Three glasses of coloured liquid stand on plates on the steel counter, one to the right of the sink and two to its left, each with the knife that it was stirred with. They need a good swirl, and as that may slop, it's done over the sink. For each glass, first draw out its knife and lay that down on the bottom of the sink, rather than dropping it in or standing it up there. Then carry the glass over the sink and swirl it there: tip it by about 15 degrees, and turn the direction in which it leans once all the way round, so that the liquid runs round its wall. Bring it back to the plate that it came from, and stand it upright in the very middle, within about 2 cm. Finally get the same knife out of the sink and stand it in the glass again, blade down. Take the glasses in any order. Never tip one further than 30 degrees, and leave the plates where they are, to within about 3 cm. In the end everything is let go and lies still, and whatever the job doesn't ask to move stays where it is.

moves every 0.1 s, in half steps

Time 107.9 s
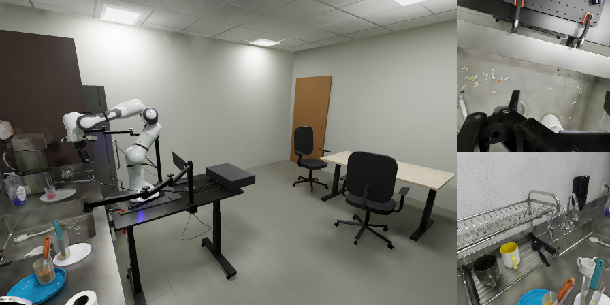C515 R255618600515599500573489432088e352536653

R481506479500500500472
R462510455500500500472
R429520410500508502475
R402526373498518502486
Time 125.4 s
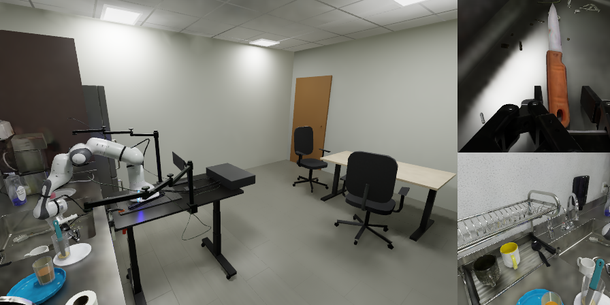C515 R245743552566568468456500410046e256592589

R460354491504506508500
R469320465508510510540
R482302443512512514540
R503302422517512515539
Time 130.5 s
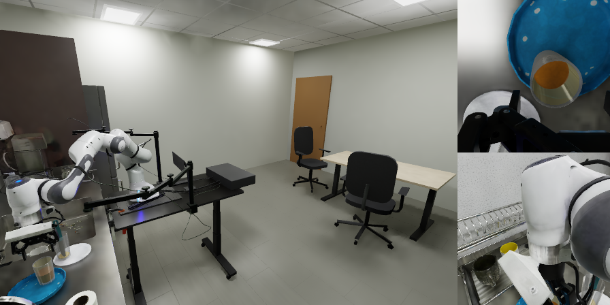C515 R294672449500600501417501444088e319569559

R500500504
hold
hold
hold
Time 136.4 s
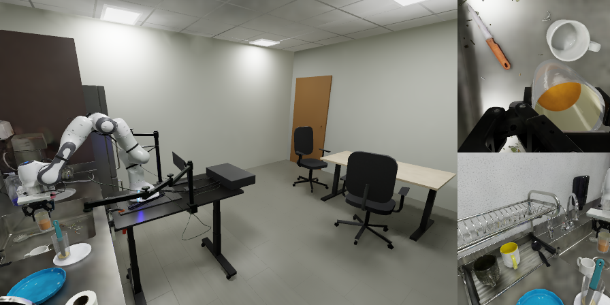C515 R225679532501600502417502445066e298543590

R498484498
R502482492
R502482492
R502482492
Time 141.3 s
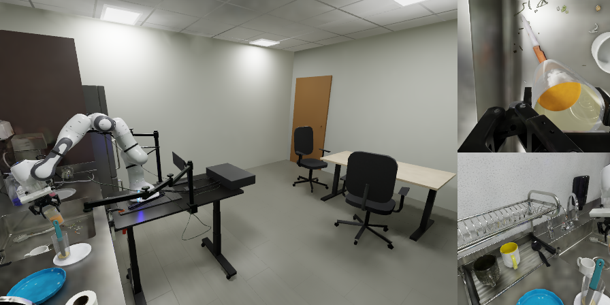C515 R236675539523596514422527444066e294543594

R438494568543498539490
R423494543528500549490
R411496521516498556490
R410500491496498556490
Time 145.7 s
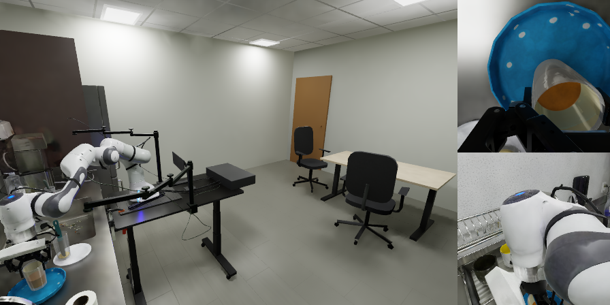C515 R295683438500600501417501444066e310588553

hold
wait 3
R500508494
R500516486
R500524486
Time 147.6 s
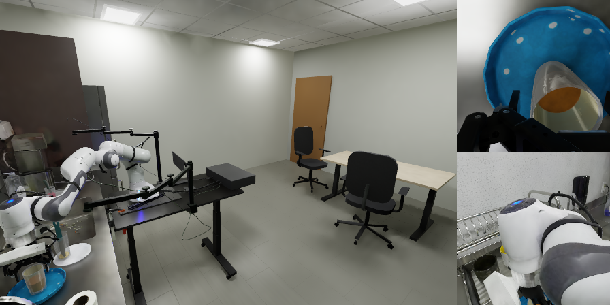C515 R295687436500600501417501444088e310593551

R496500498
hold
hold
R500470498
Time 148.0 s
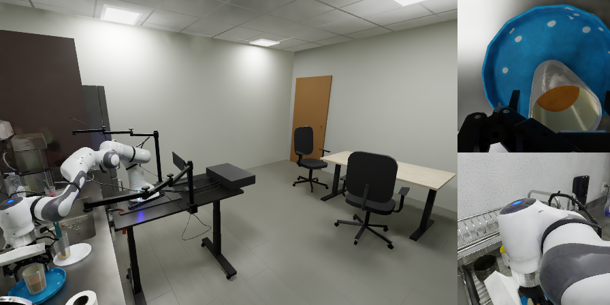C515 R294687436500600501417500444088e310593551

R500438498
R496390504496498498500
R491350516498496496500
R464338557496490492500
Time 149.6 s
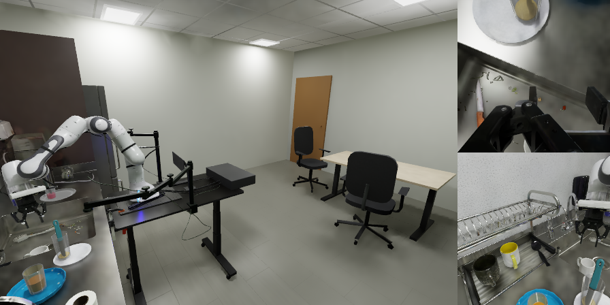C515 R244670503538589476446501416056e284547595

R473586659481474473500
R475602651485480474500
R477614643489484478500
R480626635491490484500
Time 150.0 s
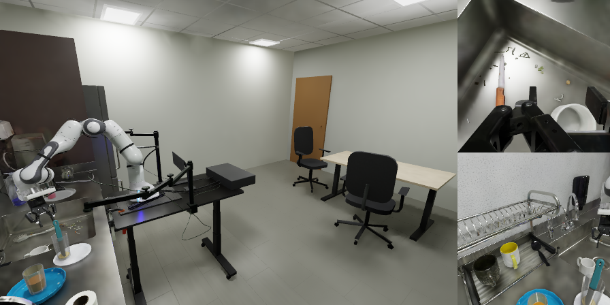C515 R236687529549584476455501411056e274552600

R484632629494494488500
R492642618494498492500
R494652612496500496500
R509664594
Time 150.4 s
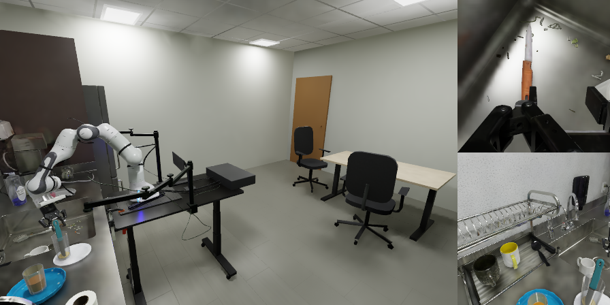C515 R233709550552582477457502410056e263562602

R521670577
R535646539
R542618505496502498500
R529568483494502498500
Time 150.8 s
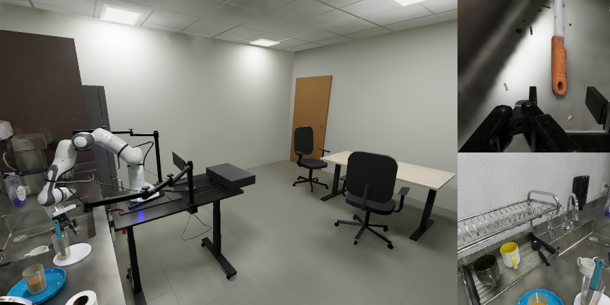C515 R238732560553582478458503409056e256575602

R513528472494504498500
R501502472494504500500
R497492474494504500500
R499490478
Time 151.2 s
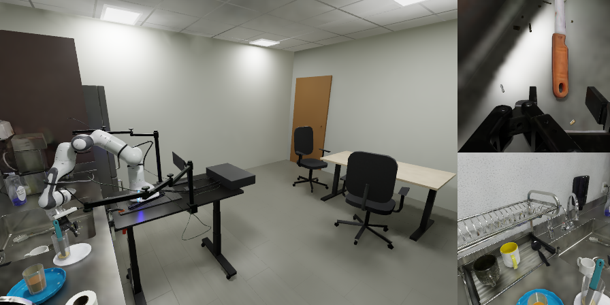C515 R238735559553582477457502410056e254578602

R503492480
R503492484
R504494490
R502496496
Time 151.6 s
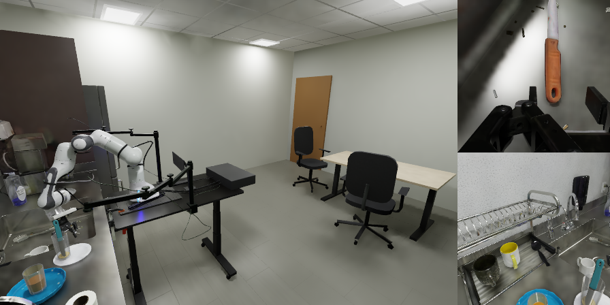C515 R239734556553581475456500410056e254578602

hold
R500496504
R500496504
R500496502
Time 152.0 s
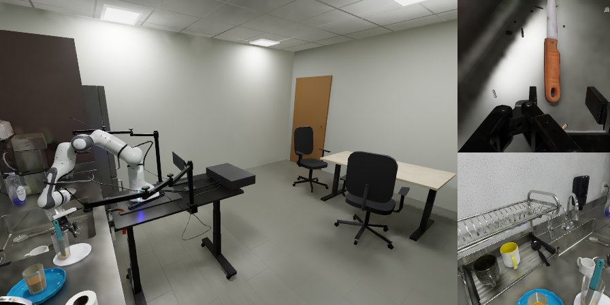C515 R238734556553581474456500410056e254578602

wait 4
R502498502
R502498504
R504500504
R504500504
hold
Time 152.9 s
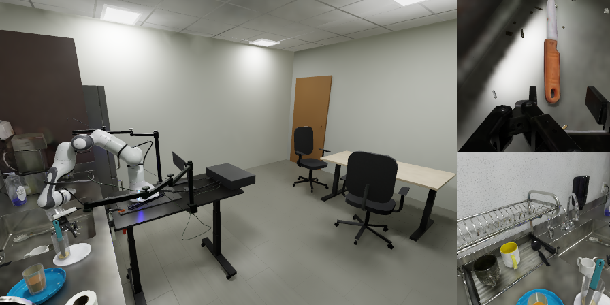C515 R239734556553581474456500410056e254578602

hold
hold
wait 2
R514522494
R530546487
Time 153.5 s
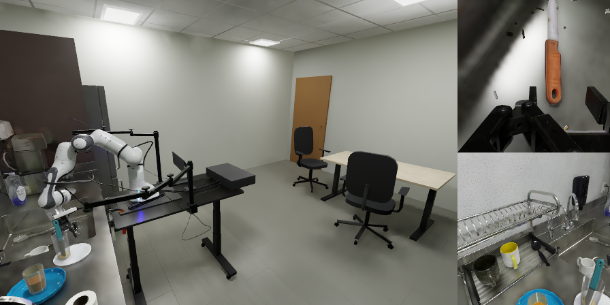C515 R239734556553581474456500410056e254577602

R541562481
R545574476
R537568477
R525558479
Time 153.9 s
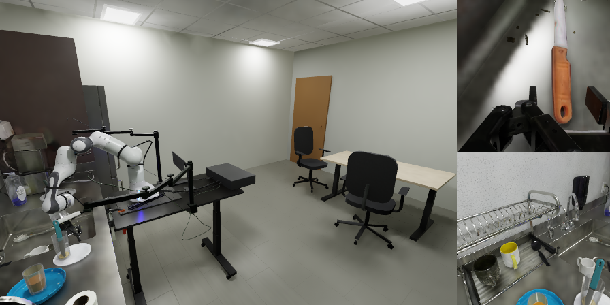C515 R246741555553581475456501410056e253582600

R511540484500500500491
R500528486500500500491
R494520486498500500494
R492518486
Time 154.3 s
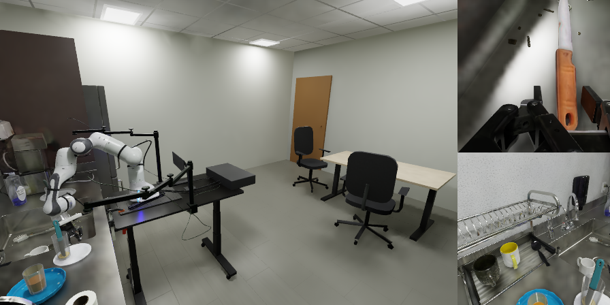C515 R248743554553581475457501410047e253584600

R492518486
R494518486
R496518488
R498514490
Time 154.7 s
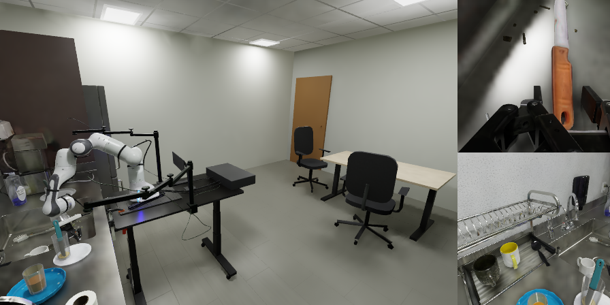C515 R247745553553581475457500410047e253585599

R500508494
R498502498
R498498502500500500460
R500496504500500500460
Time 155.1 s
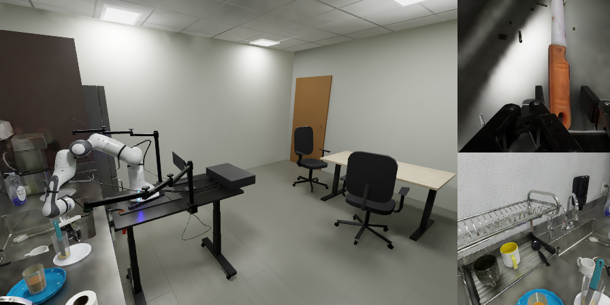C515 R247746552553581474457500410044e252587599

R500496504502500500460
R502496504502500500466
R502498504502500500476
R502498504502500500479
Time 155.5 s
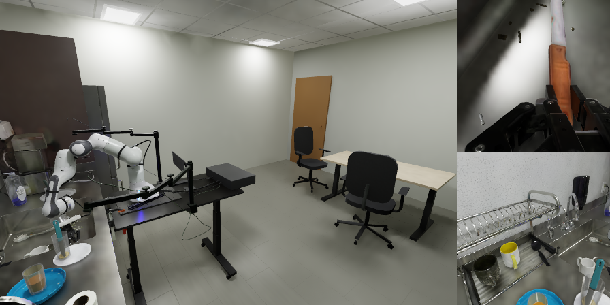C515 R247746552553581474457500410021e252586598

R502498504502500500479
R502498506502500500479
R502498504
R502498504
R502498504
R502498504
R502480504
R502462504
R502420500502494504490
R502378492502486506490
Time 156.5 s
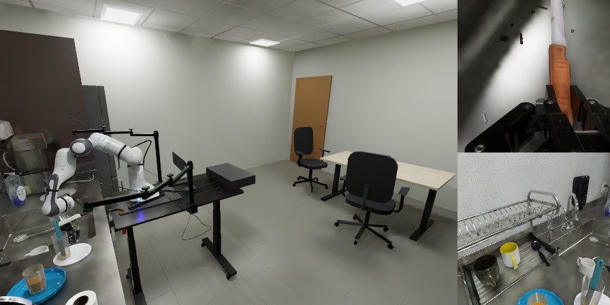C515 R246742552552582475458500409021e255582598

R501340468506472514490
R500314450509460520490
R504310430511448526490
R507318418511442530490
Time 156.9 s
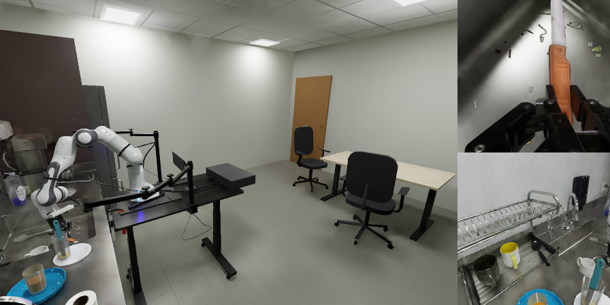C515 R244719542547587487476498403021e266565594

R509334414509438532490
R505352414507436534490
R501366414503434536490
R495376410501432536490
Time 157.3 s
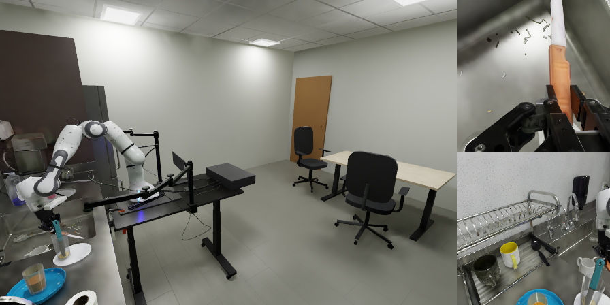C515 R246698527534594500506498400021e281553590

R491384404497432538490
R491388398495432538490
R492392394489428536490
R494396390485424537490
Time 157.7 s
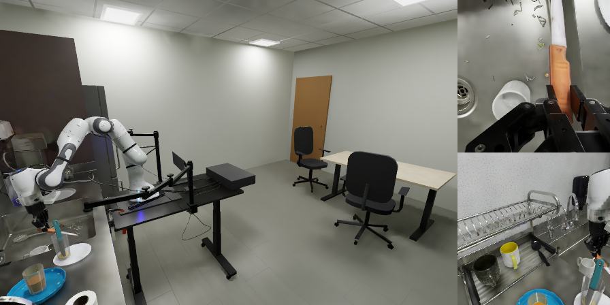C515 R247679508511599504544499410021e292547589

R498400386481422535490
R502402380477422533490
R508406376473422531490
R514408371471424529490
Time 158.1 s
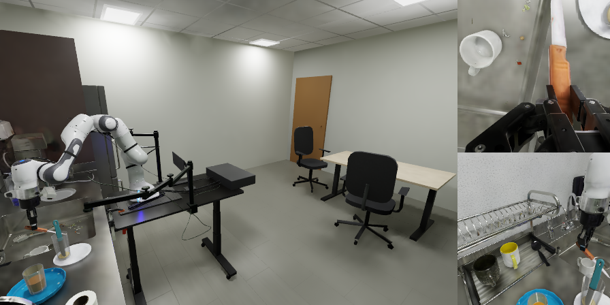C515 R250665489495600493574499433021e298544589

R522412369467424527490
R530414367465422523490
R540418367465424521490
R548420366463426517490
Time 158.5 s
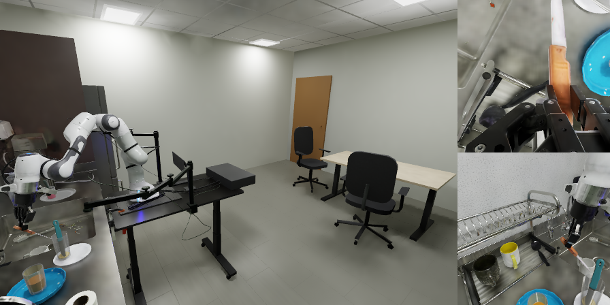C515 R258652469491596473594499465021e300543589

R562424364462426511490
R571430362460428507490
R585438359460432503490
R597446359462436499490
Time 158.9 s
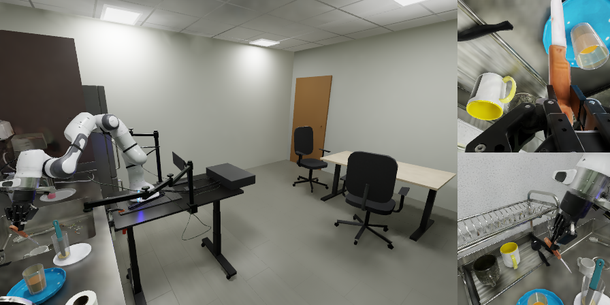C515 R273642451500589455600500501021e299544587

R609454362464440497490
R618458364466446493490
R600464383470458493490
R581468399476468493490
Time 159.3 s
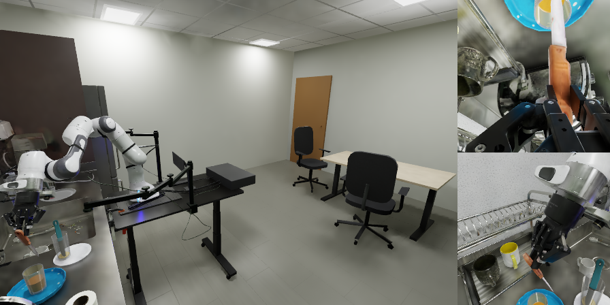C515 R292638437514583447597500525021e296549583

R538476429482482495490e483538467
R504480448486490496490e489526476
R487482464488496498490
R477482473490498500490
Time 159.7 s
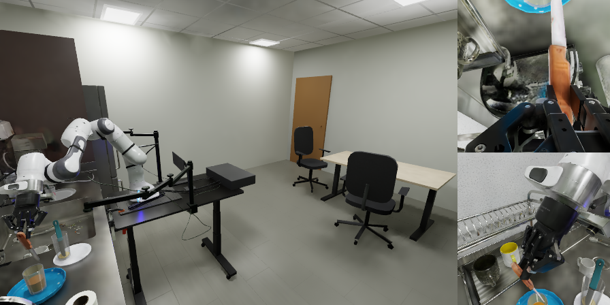C515 R299636431521580444595498532021e295553579

R475484477492500500490
R477486479492500500490
R481490481494500500490
R488494486
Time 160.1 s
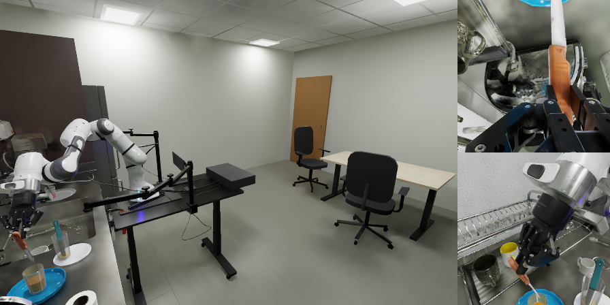C515 R297635429520579442595499532021e294553578

R494498492
hold
hold
R502498504
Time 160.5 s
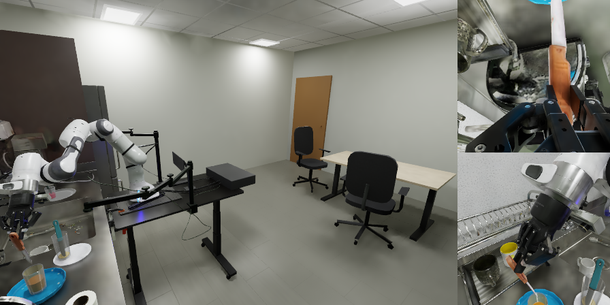C515 R296635428521578441595500532021e294554578

R502498504
R502498504
R502498504
R502498504
R502498504
R502498504
R502498504
R502498504
hold
R500500504
R498500504
R498500504
R498500504
R500500504
R500500504
R502500504
R500524504
R500548506
R498586504
R494616500
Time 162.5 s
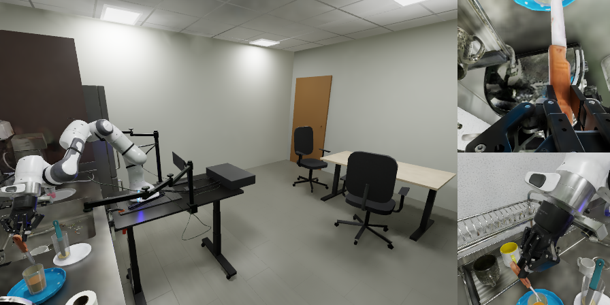C515 R297640430521579442595499532021e293555577

R492628496
R492626492
R494602488
R496580486
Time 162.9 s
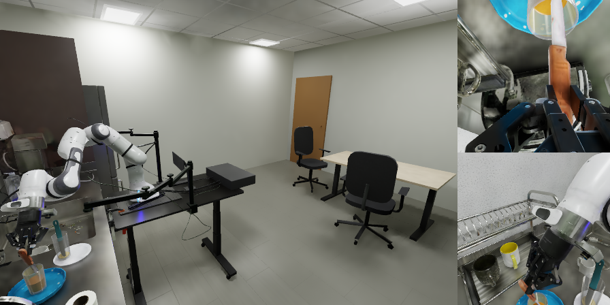C515 R296656431522579442595497532021e290561574

R497558484498498506490
R497544484498498506490
R497530484498498506490
R497520484498498506490
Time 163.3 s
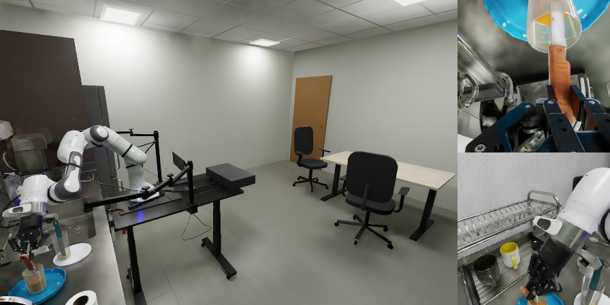C515 R296662431522579442595497531021e289564572

R495516484498498506529
R495514484498498506529
R495514484498498506529
R495514484498498506520
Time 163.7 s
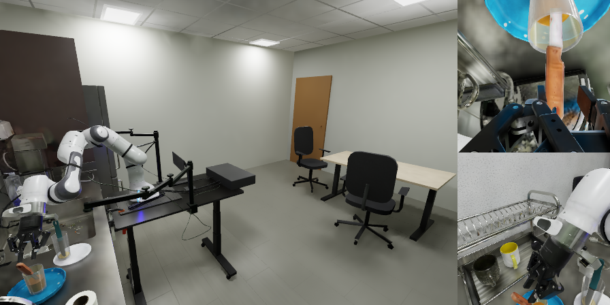C515 R296662431521579442595498532044e289564572

R497514484498498504510
R500510486
R498506488
R498502492
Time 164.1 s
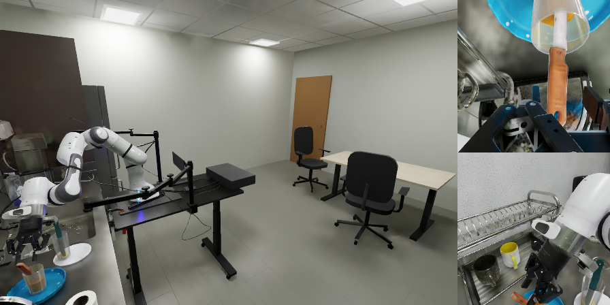C515 R296664430520579442594500533050e289566571

R498498496
hold
hold
R502498504
R502500504
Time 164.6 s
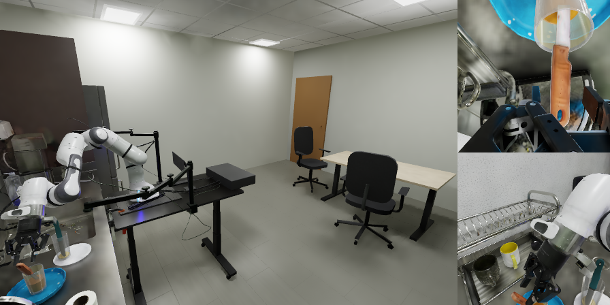C515 R295664429520578441594500533050e289566570

R497472518502500500510
R491444534502500500510
R484412565524496505508
R479392599548492510500
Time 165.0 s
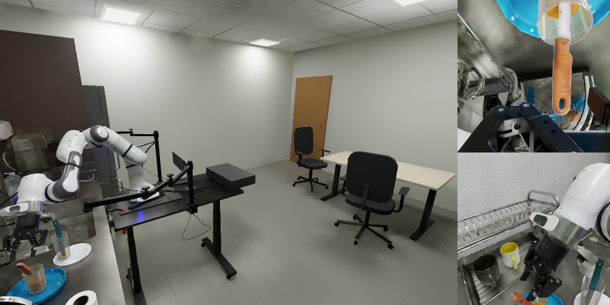C515 R294660429520579442594500533060e289564572

R476396627573488520500
R473402637585488527500
R474424635591488531500
R478446625593486531500
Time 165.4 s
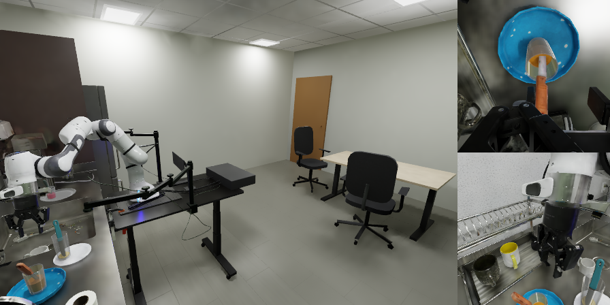C515 R290644451510598485592496540060e299554576

R478470619595486531500
R478486611593486531500
R475514605591486531500
R475538601587488529500
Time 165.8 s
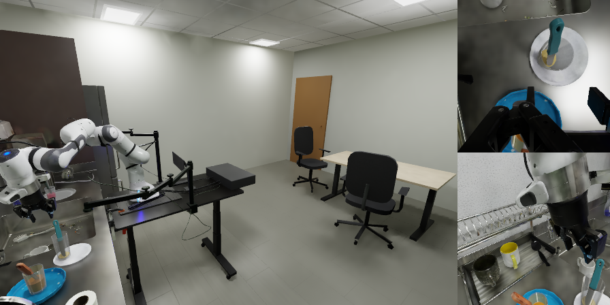C515 R286640471490594533590494544060e305562567

R477560583569490522500
R480572565550492512500
R485552541528494501500
R489522524516496495500
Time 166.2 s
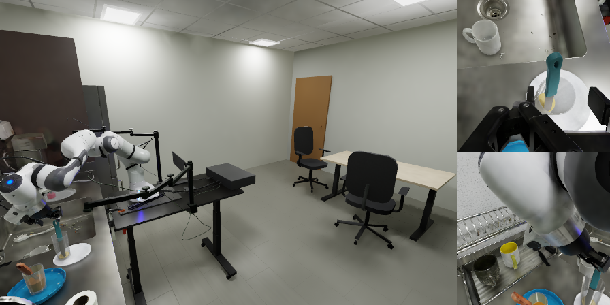C515 R284651480480581554590493544060e309574558

R492496514508496494500
R498486510506496492500
R500488510506496492500
R502492512506496492500
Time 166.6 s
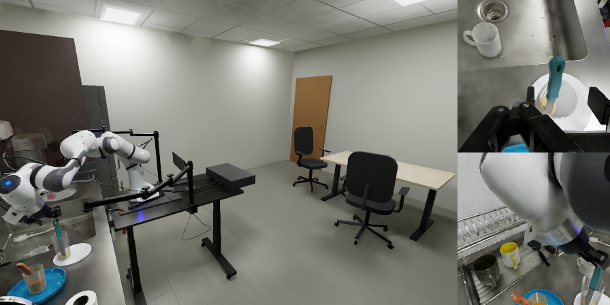C515 R283650480480581555589492544060e309575558

R504496510506496494500
R504500506504498494500
R504502504
R504504500
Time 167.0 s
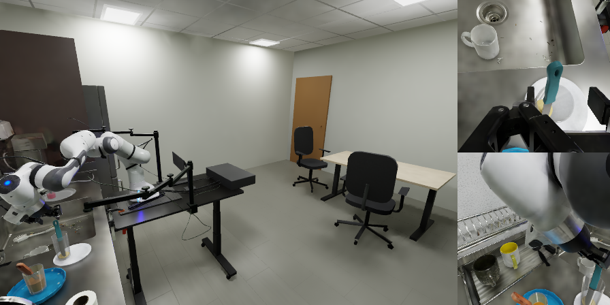C515 R283649481480580557588490546060e309575558

R504504500
R504504500
R504502500
R504502500
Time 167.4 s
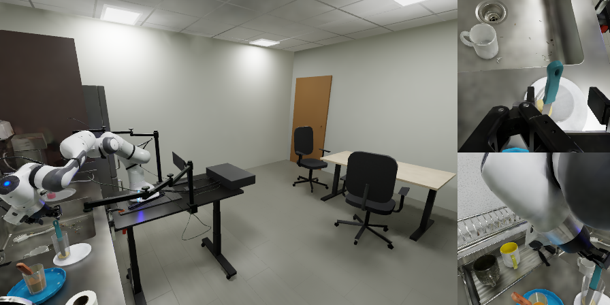C515 R283650482480580557588489546060e309575557

R504500500
hold
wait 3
R496520510498502500500
R493540522498504500500
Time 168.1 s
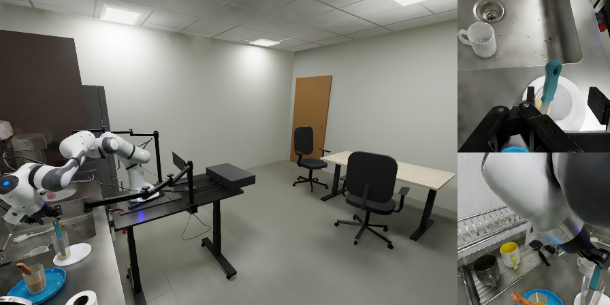C515 R283650482482580557588488545060e308575558

R487562536
R484574551496506500500
R486564553
R490548552
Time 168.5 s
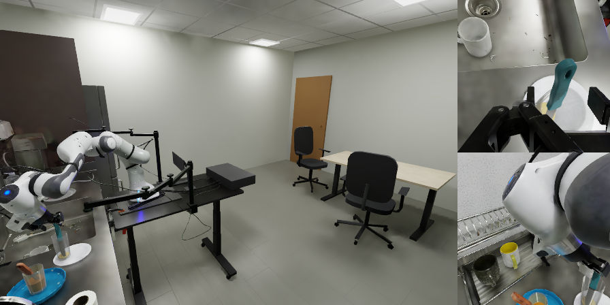C515 R280662486485581557589486543060e304574559

R495528544
R499518538496498504500
R503508528496498504491
R503502522496500504491
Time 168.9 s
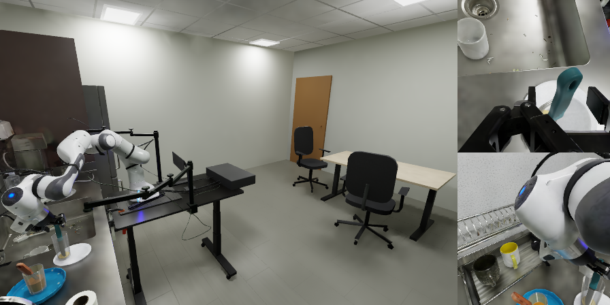C515 R280665489485580558589486543058e303571561

R501498516496500504493
R498498512494500504500
R498498510494500504500
R498498510494500504500
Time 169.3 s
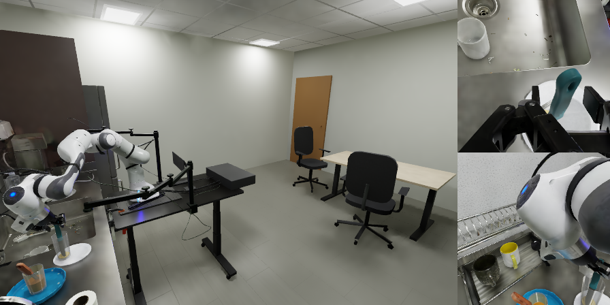C515 R280665489485581556589487543051e303569562

R500498514
R503502516
R502508514
R502510510
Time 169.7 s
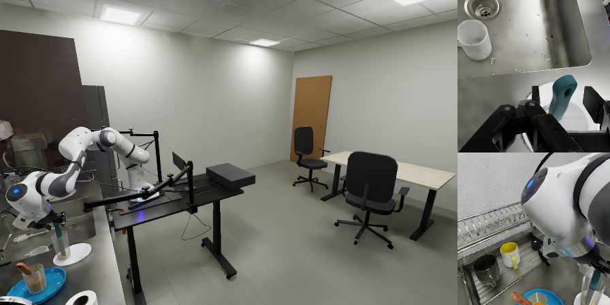C515 R280664491484582555590489543051e303566564

R500508504502500500460
R500504500502500500460
R498500496500500500460
R498500496500500500462
